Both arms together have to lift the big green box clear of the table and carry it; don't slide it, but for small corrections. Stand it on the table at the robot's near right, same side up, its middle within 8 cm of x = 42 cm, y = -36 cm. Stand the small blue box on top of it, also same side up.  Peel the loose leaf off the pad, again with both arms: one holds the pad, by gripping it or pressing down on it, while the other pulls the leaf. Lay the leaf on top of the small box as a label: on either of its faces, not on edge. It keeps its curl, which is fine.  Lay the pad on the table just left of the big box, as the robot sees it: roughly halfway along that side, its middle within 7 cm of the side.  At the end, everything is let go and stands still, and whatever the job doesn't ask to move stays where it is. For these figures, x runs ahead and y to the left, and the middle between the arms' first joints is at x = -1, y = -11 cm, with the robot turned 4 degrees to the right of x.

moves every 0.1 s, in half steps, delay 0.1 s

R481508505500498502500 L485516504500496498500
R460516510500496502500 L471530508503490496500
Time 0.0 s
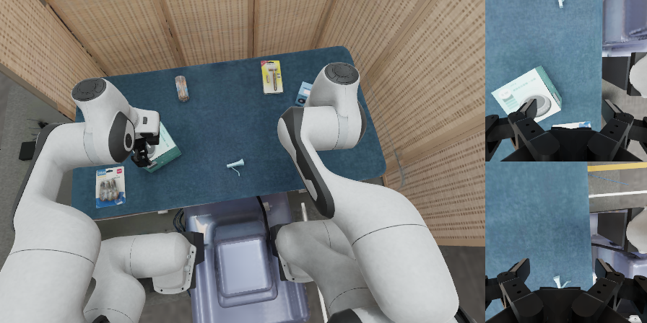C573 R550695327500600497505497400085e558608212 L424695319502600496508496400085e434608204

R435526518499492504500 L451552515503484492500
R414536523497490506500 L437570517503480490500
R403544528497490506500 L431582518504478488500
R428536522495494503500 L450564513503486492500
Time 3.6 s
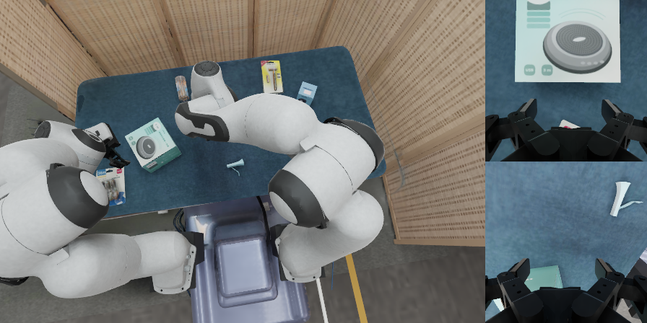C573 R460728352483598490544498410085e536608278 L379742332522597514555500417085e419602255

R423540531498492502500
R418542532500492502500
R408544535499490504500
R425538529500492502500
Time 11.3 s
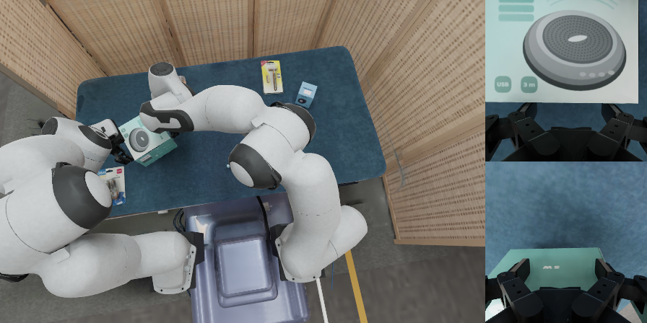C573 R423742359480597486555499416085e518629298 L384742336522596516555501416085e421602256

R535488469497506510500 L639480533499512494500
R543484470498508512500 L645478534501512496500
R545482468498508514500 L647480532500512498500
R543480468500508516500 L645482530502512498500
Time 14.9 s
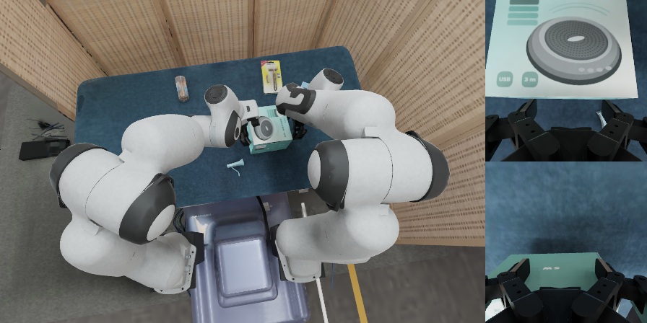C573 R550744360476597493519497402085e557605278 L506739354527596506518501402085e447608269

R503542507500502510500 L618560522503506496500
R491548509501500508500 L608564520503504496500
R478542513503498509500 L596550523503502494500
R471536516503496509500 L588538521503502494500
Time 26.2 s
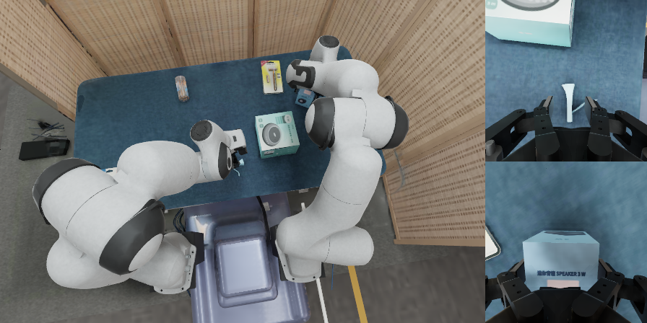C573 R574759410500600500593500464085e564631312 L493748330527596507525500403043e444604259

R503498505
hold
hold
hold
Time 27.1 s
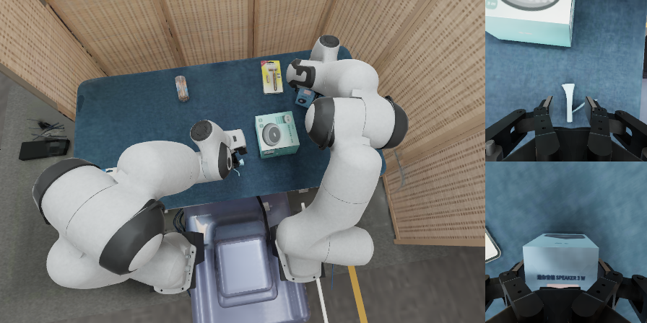C573 R574759411500600500593500464078e564632313 L493748330527596507525500403043e444604259

R498500498498502500460
R498500498498502500460
R498500498498502500460
R496500497498502500460
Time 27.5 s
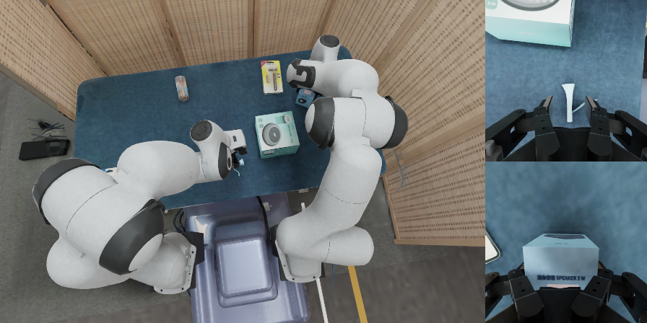C573 R574759411500600500593500463068e564632313 L493748330527596507525500403043e444604259

hold
hold
hold
hold
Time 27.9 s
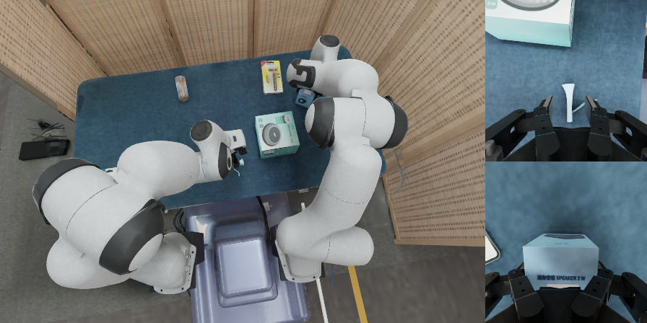C573 R574759411500600500593500463068e564632313 L493748330527596507525500403043e444604259

R498494500
R498490500
R498462500500496500490
R500434502502492500490
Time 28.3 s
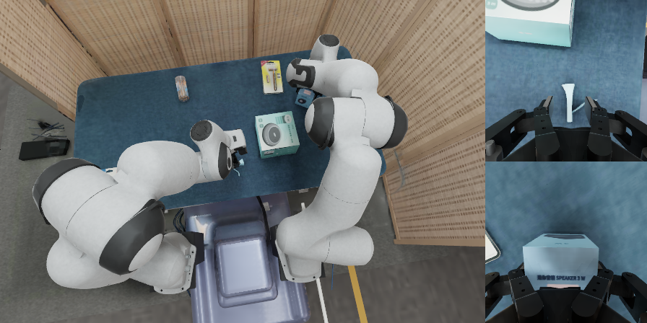C573 R574759411500600499593500462068e564632312 L493748330527596507525500403043e444604259

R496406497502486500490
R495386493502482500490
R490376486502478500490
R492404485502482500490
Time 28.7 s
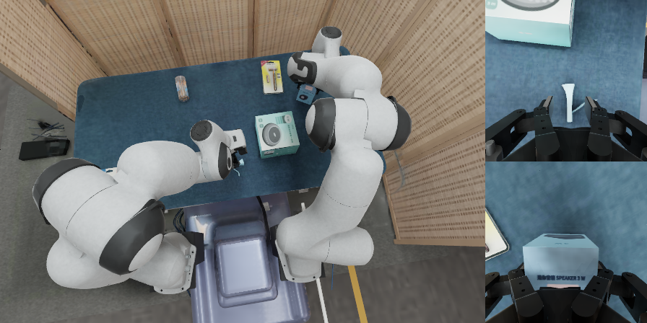C573 R574750412501600499594499466068e563628310 L493748330527596507525500403043e444604259

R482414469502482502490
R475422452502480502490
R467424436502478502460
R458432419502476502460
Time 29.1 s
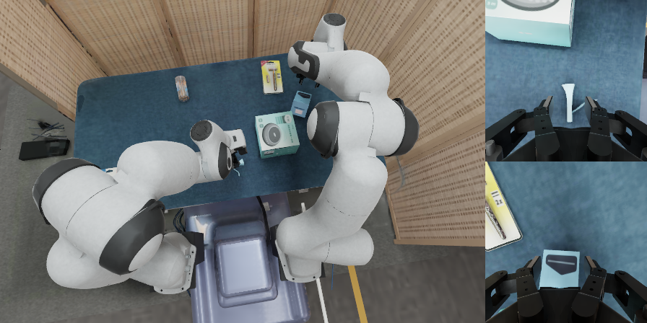C573 R571737411501600499596499473052e562622304 L493748330527596507525500403043e444604259

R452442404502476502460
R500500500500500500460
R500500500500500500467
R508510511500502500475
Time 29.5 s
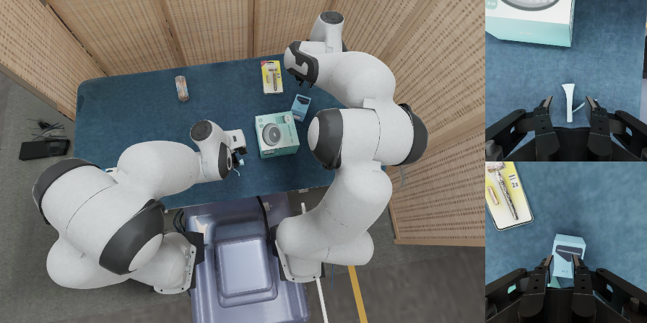C573 R566730405501600499598499479020e561617298 L493748330527596507525500403043e444604259

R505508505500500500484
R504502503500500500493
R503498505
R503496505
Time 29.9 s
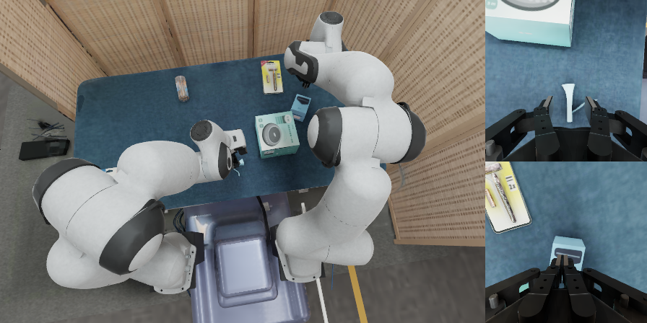C573 R567732406501600499598499478001e561618299 L493748330527596507525500403043e444604259

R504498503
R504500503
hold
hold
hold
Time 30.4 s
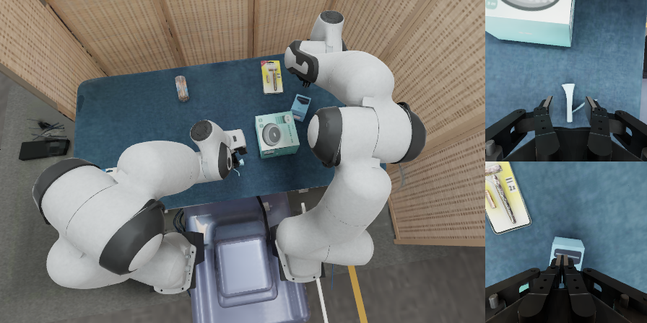C573 R567732406501600499598499478001e561618299 L493748330527596507525500403043e444604259

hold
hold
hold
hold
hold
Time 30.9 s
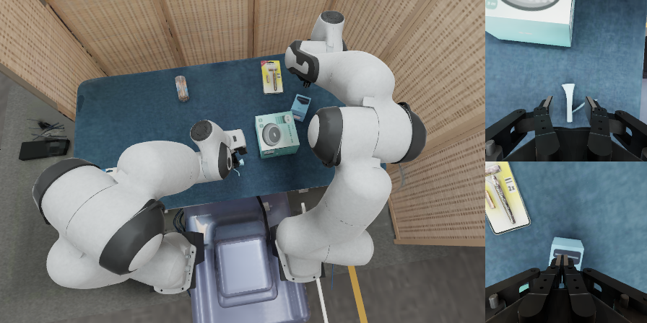C573 R567732406501600499597499478001e561618299 L493748330527596507525500403043e444604259

hold
hold
hold
R499504492504500499540
R498510486509502497540
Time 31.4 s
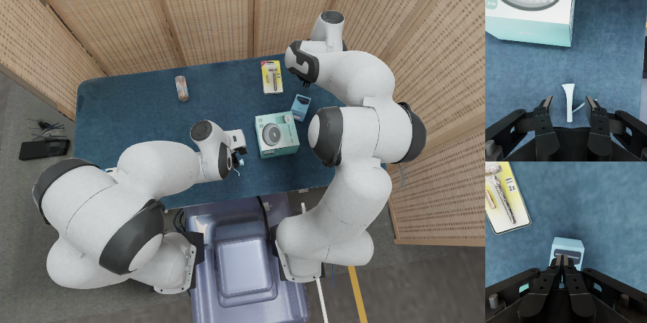C573 R567732406501600499598499478002e561618299 L493748330527596507525500403043e444604259

R494522471519506497540
R491530454525510494540
R489532438529514492540
R487528425532516491540
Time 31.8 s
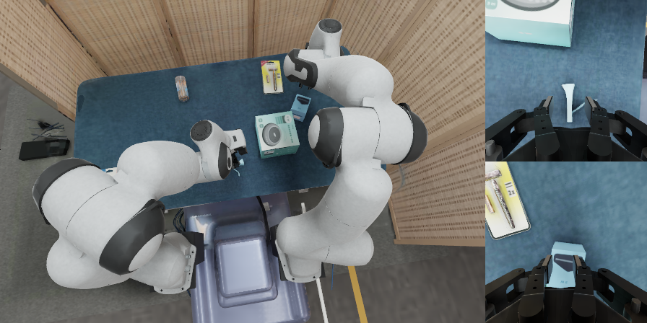C573 R567735406502600505597499477028e561617298 L493748330527596507525500403043e444604259

R485526423532516491540
R487522423531516493540
R489512436525514496532
R494512446521512497524
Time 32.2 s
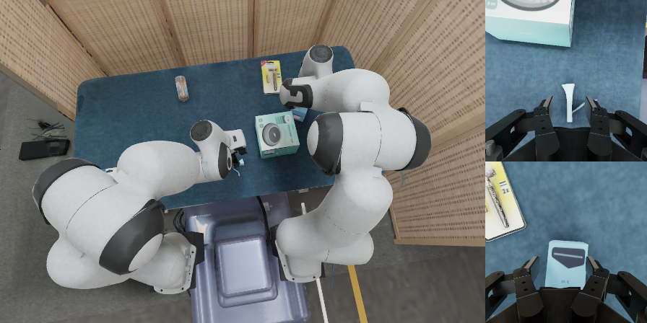C573 R565742399508598520596499471065e559614294 L493748330527596507525500403043e444604259

R498508459519512497516
R499508467516510498508
R497508469514510498500
R496506473512508500500
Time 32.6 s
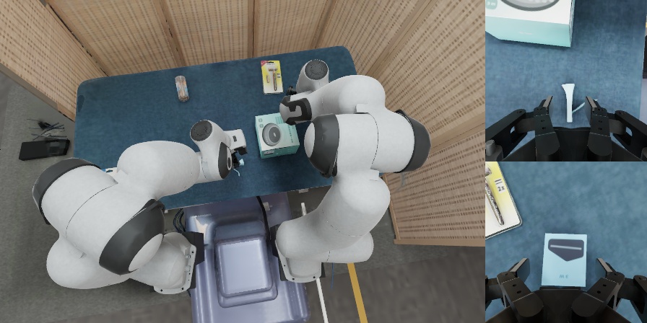C573 R565745396510596526595499468085e558613293 L493748330527596507525500403043e444604259

R495508477512508500500
R495510481510506501500
R496514483508506501500
R496512485506504503500
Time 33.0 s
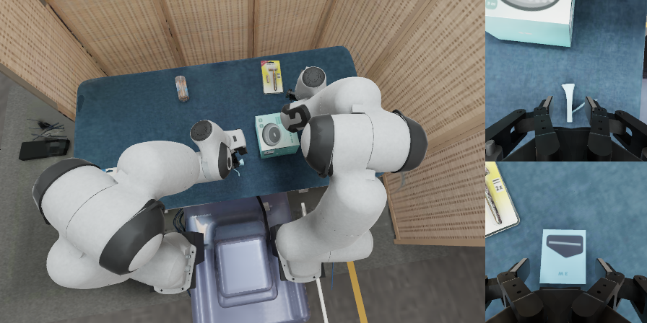C573 R565747394512595530594498466085e556613293 L493748330527596507525500403043e444604259

R498506488506504503500
R498502490506504503500
R500498490506504503500
R500498490506504503500
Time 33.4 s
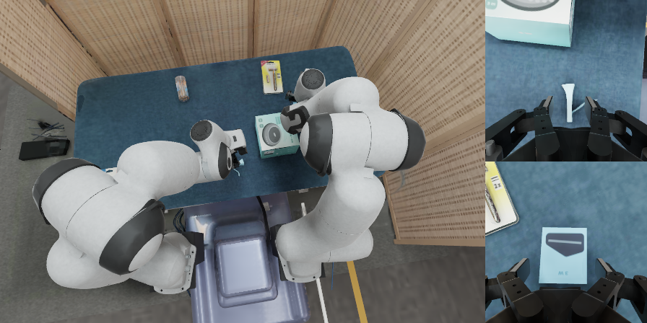C573 R565749394512595530594499466085e556614294 L493748330527596507525500403043e444604259

R500498490506504503500
R498498488504504501500
R498498490
R495496493
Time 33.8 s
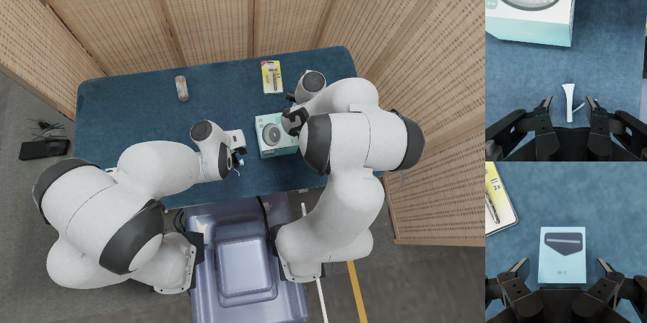C573 R565749393512594532593500464085e555614294 L493748330527596507525500403043e444604259

R497494495
R500492498
R502494498
R502496498
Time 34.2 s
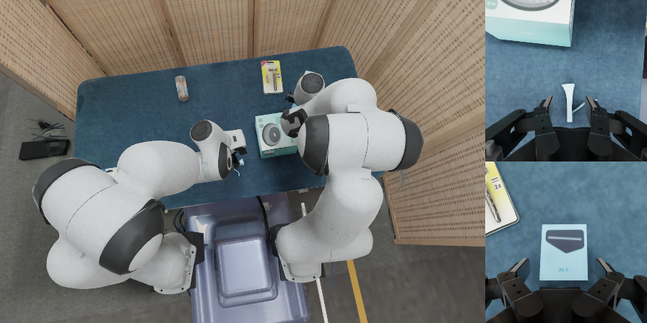C573 R564749392512594532593500464085e555613293 L493748330527596507525500403043e444604259

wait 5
R502506502
R501512504
R501514506500498500500
R503520509
R502526510
R504530513
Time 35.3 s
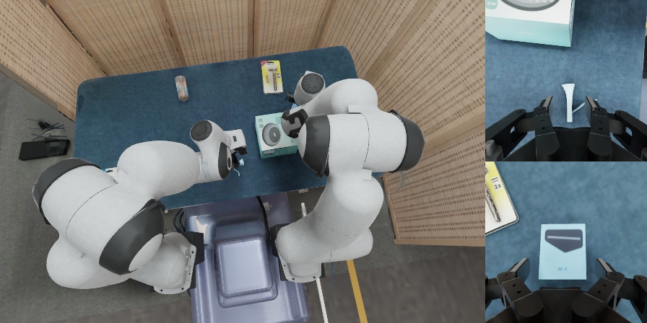C573 R565749392512594532593500464085e555613293 L493748330527596507525500403043e444604259

R504532517
R505528519
R507528523
R506528525
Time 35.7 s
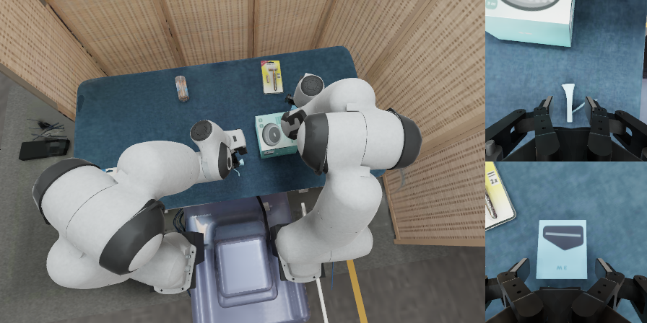C573 R565752391512594531593500464085e555614295 L493748330527596507525500403043e444604259

R508528529
R508530529
R506528529
R506530529
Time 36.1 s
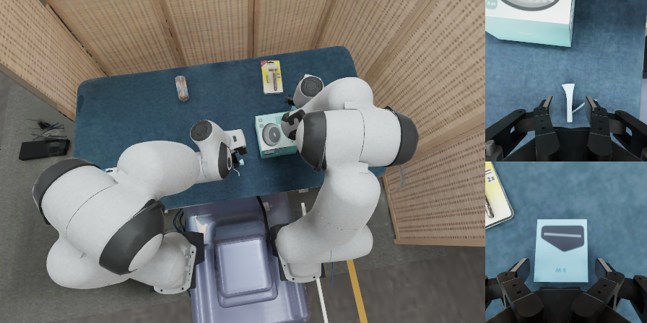C573 R565754392512594531594500465085e555616297 L493748330527596507525500403043e444604259

R506530529
R508530529
R508532529
R508528529
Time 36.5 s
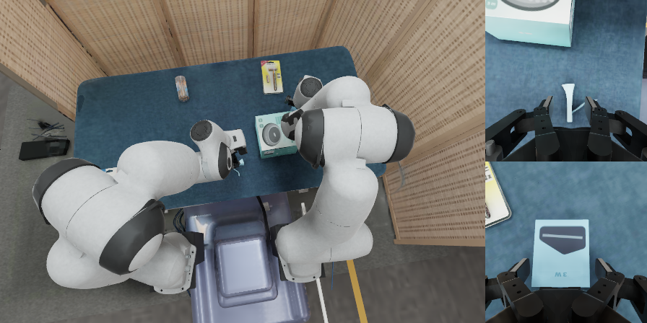C573 R565756393512594531594500465085e554617299 L493748330527596507525500403043e444604259

R506528529
R506528529
R506524527
R506520525
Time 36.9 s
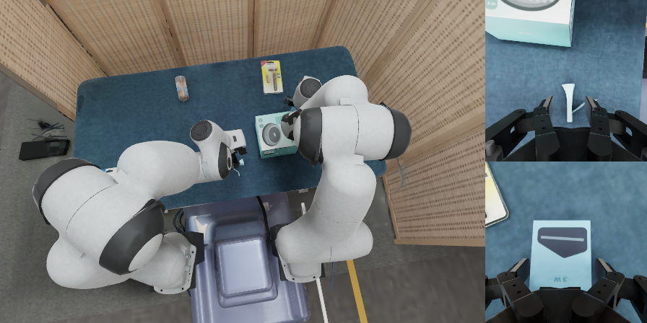C573 R565759393512594531594500465085e554619301 L493748330527596507525500403043e444604259

R504516525
R505514523
R503512519
R504510513
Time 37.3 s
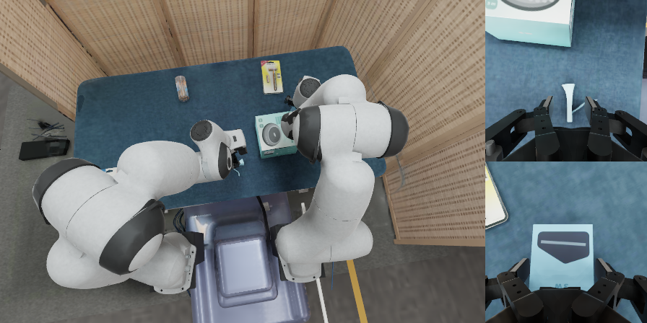C573 R566760395512594532594500465085e554620302 L493748330527596507525500403043e444604259

R503506507
hold
hold
R500496498
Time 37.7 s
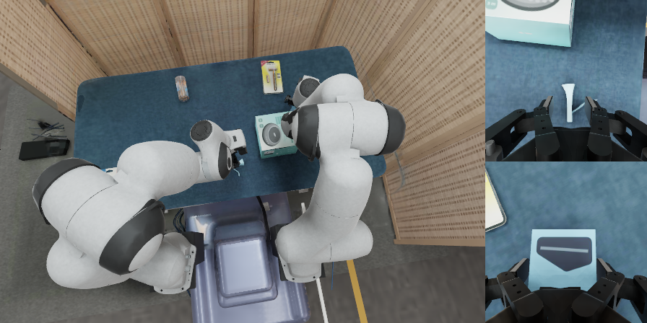C573 R566761397512594532594500465085e554622304 L493748330527596507525500403043e444604259

R498496498
R498496498
R498496498
R498496498
R498496498
R498496498
R498496498
R498496498
R498496498
R499498496
R499498496
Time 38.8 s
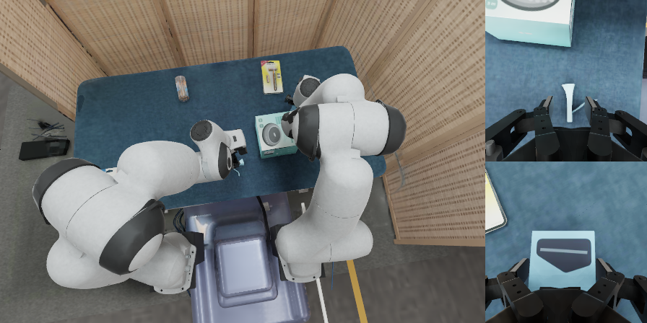C573 R566761397512594533594500465085e554622304 L493748330527596507525500403043e444604259

R499500494
R499500494
R499502494
R501500494
R501500494498500500460
R501500496498500500460
R500500498500500500460
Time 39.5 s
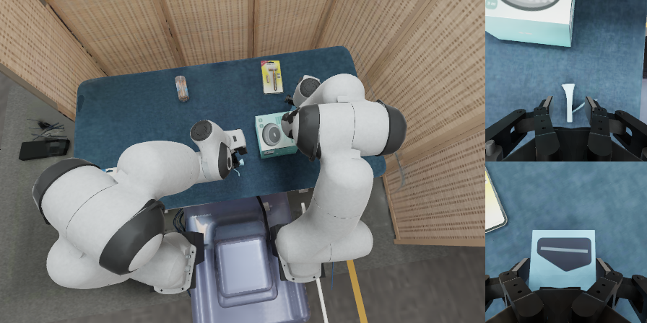C573 R566761397512594533594500465078e554622304 L493748330527596507525500403043e444604259

R500500498500500500460
R500500498500500500460
R500500500500500500460
R500500500500500500460
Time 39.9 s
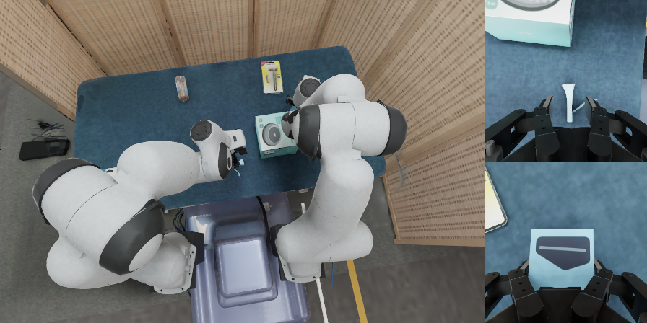C573 R566761397512594533594500465067e555621304 L493748330527596507525500403043e444604259

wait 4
R500494500
R500488500
R502468502
R501448504
R505424507498500502490
R505408509497500504490
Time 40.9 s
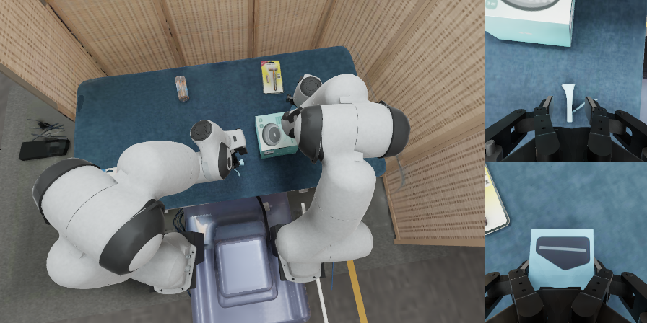C573 R566758397512594532593501464067e556620301 L493748330527596507525500403043e444604259

R505404505490506513490
R506408503483514522490
R502416502475518531490
R499420508473520534490
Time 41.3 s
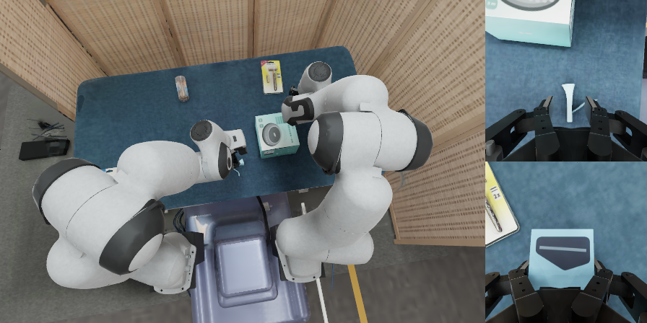C573 R567745396507596526591504459067e560614293 L493748330527596507525500403043e444604259

R496426514472520538490
R492430515472520540490
R484434510471522542490
R477438505471522544490
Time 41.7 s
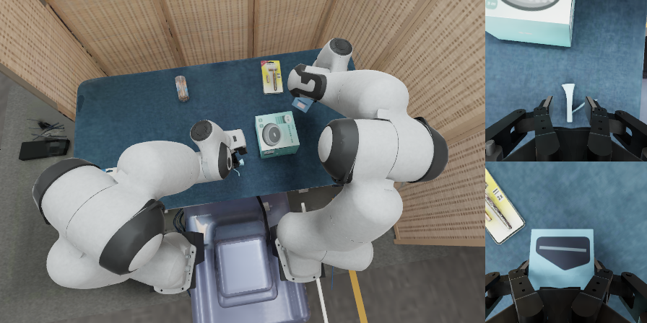C573 R567734394492599510584512447067e564611288 L493748330527596507525500403043e444604259

R467448493471522544490
R460458484471522544490
R453474475473522544490
R450486470473524544490
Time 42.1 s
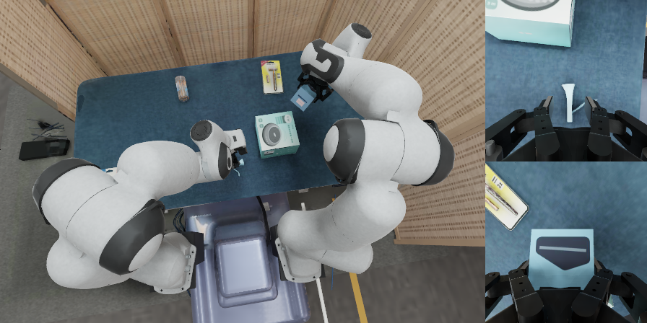C573 R564727390473596496573518435067e566611287 L493748330527596507525500403043e444604259

R448494468471526544490
R448500468471526544490
R450502468469528546490
R450504468469528546490
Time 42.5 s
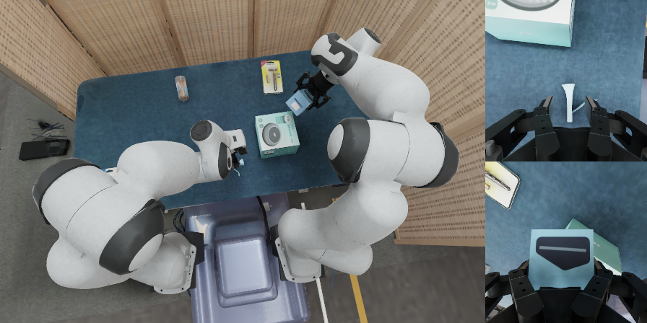C573 R558726381454588487561520423067e568611287 L493748330527596507525500403043e444604259

R450506468469528546490
R450506468469530544490
R448506466469530544490
R449504464469530544490
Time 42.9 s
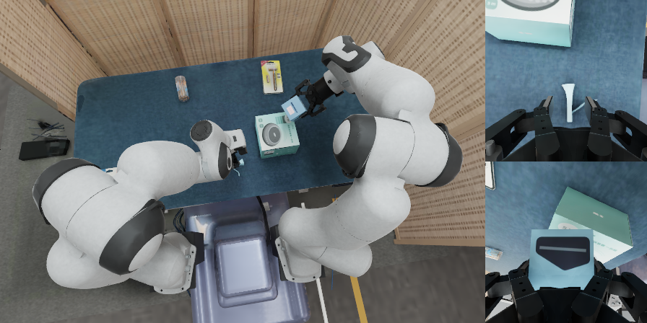C573 R552727374435573480546518413067e571612289 L493748330527596507525500403043e444604259

R449502464469530544490
R452502467471528542490
R463500480479522533490
R468500487481520530490
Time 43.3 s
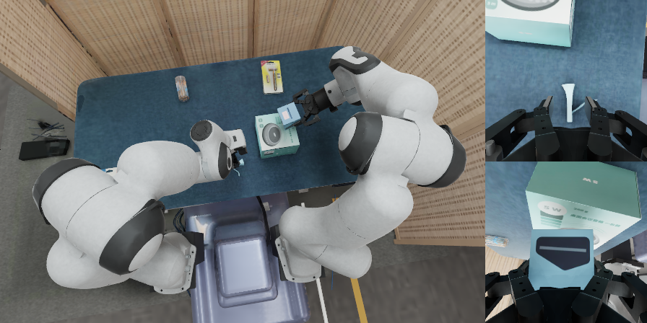C573 R546727366420557479532511406067e574614290 L493748330527596507525500403043e444604259

R471498492484518526490
R473496494484516524490
R476496496487516522490
R480496501489514519490
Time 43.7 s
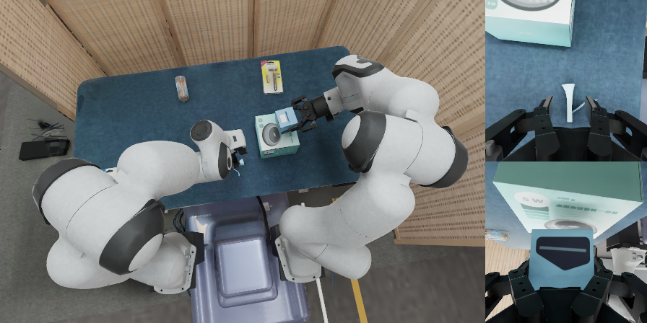C573 R543728361414546481525506403067e576615290 L493748330527596507525500403043e444604259

R481496503491514519490
R481496503491512519490
R481496503491512519490
R485498506491512517490
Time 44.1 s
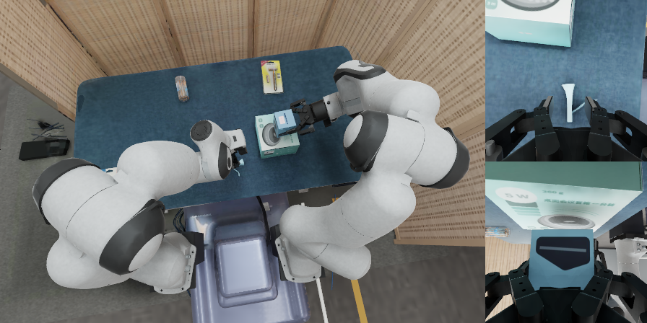C573 R541728359410540482521502402067e577615290 L493748330527596507525500403043e444604259

R488498512494510513490
R491496517497508510490
R493494519499508508490
R493494519499506508490
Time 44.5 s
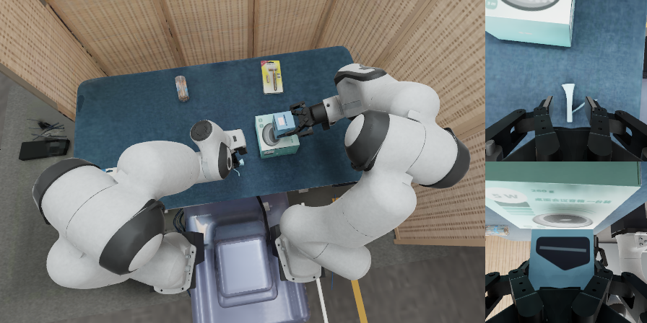C573 R540728357409537483519500402067e578615291 L493748330527596507525500403043e444604259

R493494519499506508490
R496496516499504506490
R498500514
R500500510
